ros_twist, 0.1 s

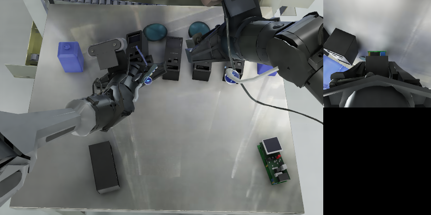R 352 -74 227, 59 33 -74, -44 90 5, 62. L 410 68 39, 79 -15 -59, -8 93 -35, 40. Camera -4 20 712, 41 -1 -91, 1 -100 2

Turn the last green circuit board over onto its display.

right_twist: {linear: {x: 0.000, y: 0.000, z: 0.000}, angular: {x: 0.00, y: 0.00, z: 0.00}}
right_gripper: {position: 0.062}
left_twist: {linear: {x: -0.018, y: -0.016, z: -0.029}, angular: {x: 0.59, y: -0.16, z: -0.27}}
left_gripper: {position: 0.000}
